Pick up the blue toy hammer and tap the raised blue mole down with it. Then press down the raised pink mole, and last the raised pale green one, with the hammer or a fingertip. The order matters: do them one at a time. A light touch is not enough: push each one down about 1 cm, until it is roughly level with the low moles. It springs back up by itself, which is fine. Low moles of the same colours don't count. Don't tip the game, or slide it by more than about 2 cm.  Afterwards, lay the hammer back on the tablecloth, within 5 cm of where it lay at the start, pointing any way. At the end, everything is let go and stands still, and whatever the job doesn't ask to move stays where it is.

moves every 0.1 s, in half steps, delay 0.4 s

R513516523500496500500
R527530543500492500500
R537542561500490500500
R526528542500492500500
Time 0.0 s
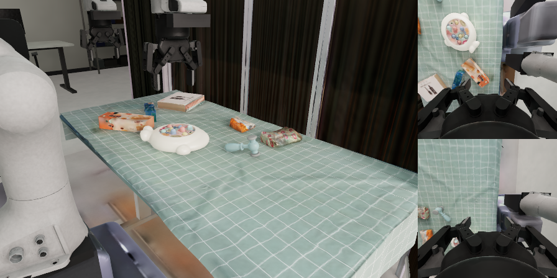C524 R478545424498600498421498439085e386459354 L405544525499600500421499438085e311460454

R523522539502492499500
R523526545502490499500
R534540558500490500500
R526532542499494503500
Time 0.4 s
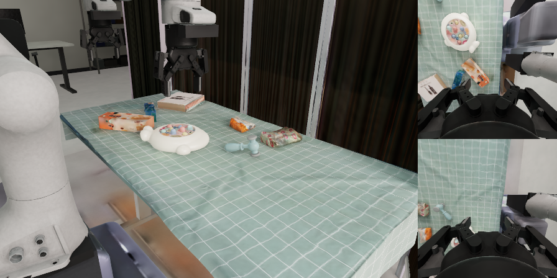C524 R483551432499600498425498434085e395455360 L405544525499600500421499438085e311460454

R525524538500492500500
R525524544502490499500
R532540558502490499500
R526532542500494500500
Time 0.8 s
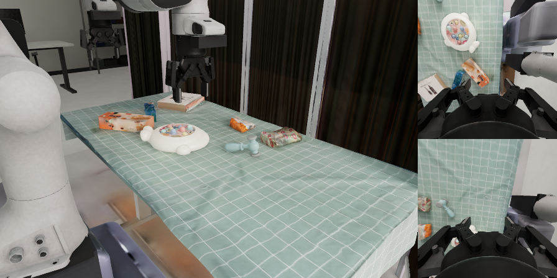C524 R488557441499600498429498430085e404452368 L405544525499600500421499438085e311460454

R525522538500492500500
R524522542500490500500
R534538558500490500500
R527534539500494500500
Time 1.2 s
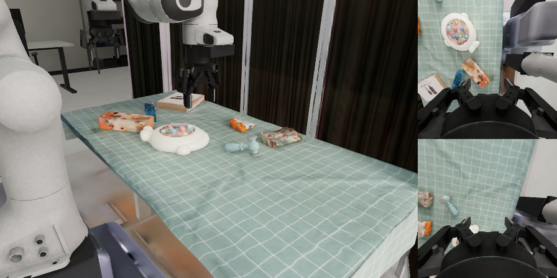C524 R494564450499600499433498425085e414451377 L405544525499600500421499438085e311460454

R524524536500492500500
R523522540502490499500
R534538558500488500500
R525532538500494500500
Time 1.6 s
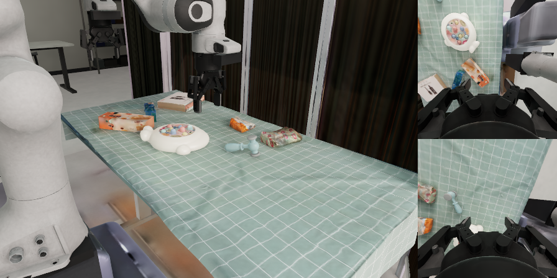C524 R499570459499600499438498421085e423452385 L405544525499600500421499438085e311460454

R524524536500494500500
R526520542502490499500
R534538558500488500500
R525532538500494500500
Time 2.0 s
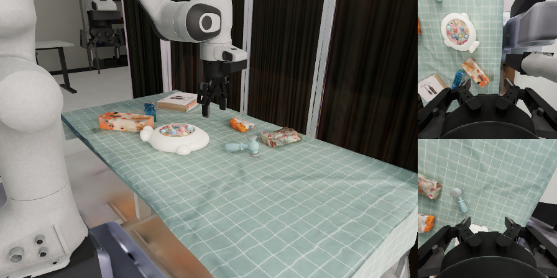C524 R504576467499600499444499417085e432455394 L405544525499600500421499438085e311460454

R523524532500494500500
R522520537500490500500
R529532549500490500500
R522530537500494500500
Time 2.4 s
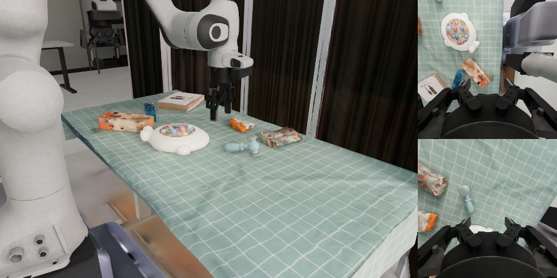C524 R509582476499600499449499414085e439459401 L405544525499600500421499438085e311460454

R518516525499494498500
R514508520500494500500
R513516525500494500500
R512518521
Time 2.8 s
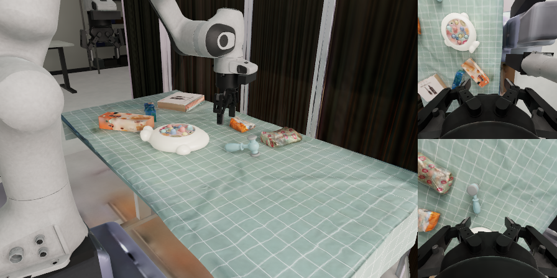C524 R513587484499600500454499411085e445464408 L405544525499600500421499438085e311460454

R510510516500496500500
R507506512
R507508512
R507510512500498500500
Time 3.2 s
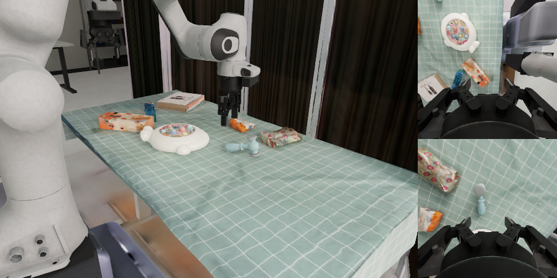C524 R516590488500600500457500410085e449467411 L405544525499600500421499438085e311460454

R507508512500496500500
R505506509
R504502505
hold
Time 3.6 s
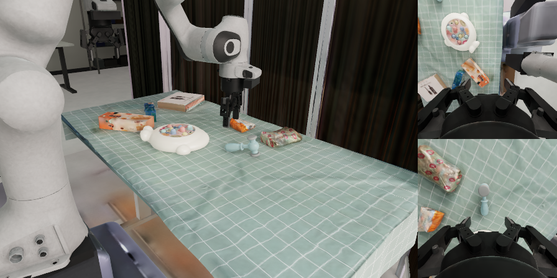C524 R518592490500600500459500409085e450469413 L405544525499600500421499438085e311460454

hold
hold
hold
R501532504500502500481
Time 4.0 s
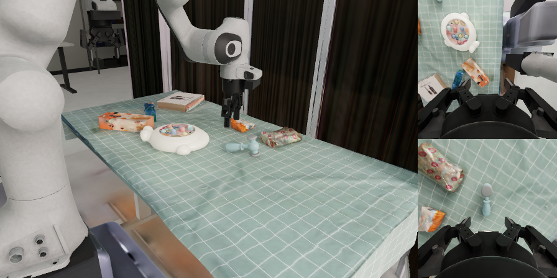C524 R518593492500600500460500408085e451471414 L405544525499600500421499438085e311460454

R503562508500504500481
R505576509500504500484
R505546507499504498493
R503524503
R501522502
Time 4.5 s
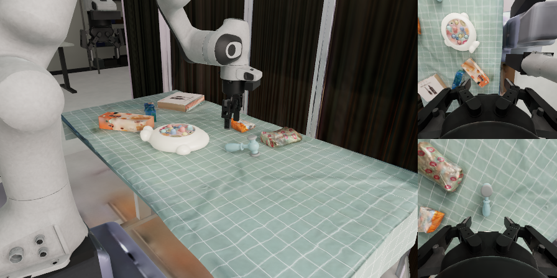C524 R518596492499600500459499409077e452472415 L405544525499600500421499438085e311460454

R500536500
R503534501
R503520501
R501512502
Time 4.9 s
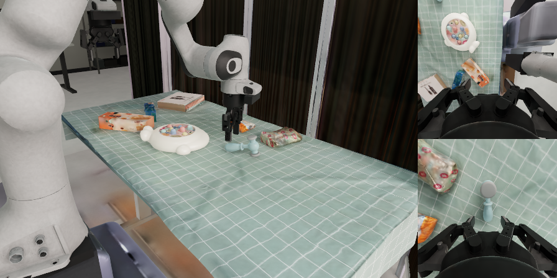C524 R519606493499600499458499409066e456477419 L405544525499600500421499438085e311460454

R503514501
R503516501
R503516501
R500514500
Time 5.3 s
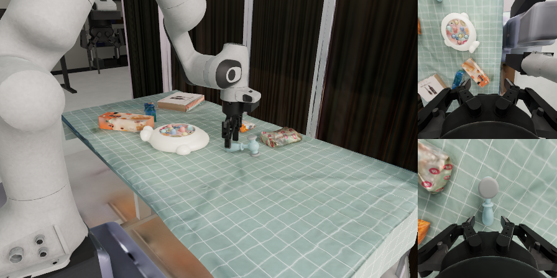C524 R519611493499600499458499409066e458480421 L405544525499600500421499438085e311460454

R502508499
R503504501
hold
hold
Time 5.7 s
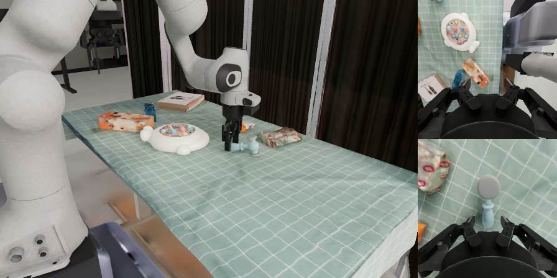C524 R519614493499600499458499409066e458481422 L405544525499600500421499438085e311460454

hold
hold
R500500500500500500460
R500500500502500499460
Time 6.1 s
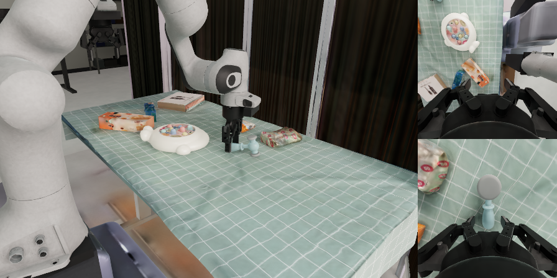C524 R519615493500600499457499410066e459482422 L405544525499600500421499438085e311460454

R500500500500500500460
R499500498500500500460
R499500498500500500460
R500498500500500500465
R500498500500500500470
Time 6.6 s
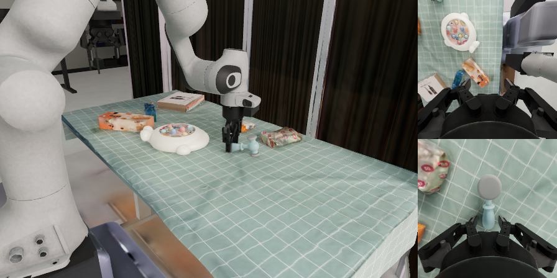C524 R519615493500600500457500410049e459482422 L405544525499600500421499438085e311460454

R500498500500500500470
R500452500500500500470
R500404500
R491376499501500504490
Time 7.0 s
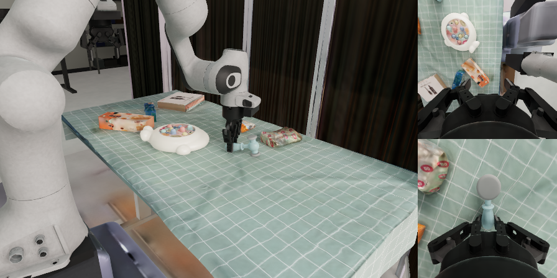C524 R519615493500600500457500410029e458481422 L405544525499600500421499438085e311460454

R481392501502500506490
R466434506503500508490
R454450513503500509490
R435466520503500509490
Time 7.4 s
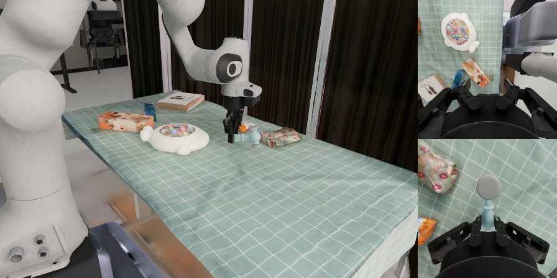C524 R520603493500600500457500410029e455476419 L405544525499600500421499438085e311460454

R430480519503500508490
R442496515
R442502517504500505490
R441498520504500505490
